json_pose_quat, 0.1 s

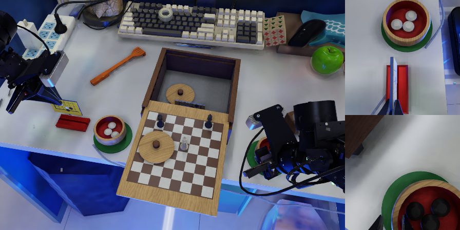R 387 -183 39, 42 29 -86, 55 -84 -2, 16. L 440 282 93, -3 -57 -82, -100 5 0, 3. Camera 75 -28 605, 57 8 -82, 13 -99 0
{"right": {"position": [0.387, -0.183, 0.039], "rotation": [0.084, -0.925, -0.273, -0.250], "gripper": 0.016}, "left": {"position": [0.440, 0.282, 0.093], "rotation": [0.215, 0.656, -0.693, 0.206], "gripper": 0.003}}

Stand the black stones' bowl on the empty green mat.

{"right": {"position": [0.386, -0.181, 0.040], "rotation": [0.090, -0.925, -0.273, -0.249], "gripper": 0.018}, "left": {"gripper": 0.000}}
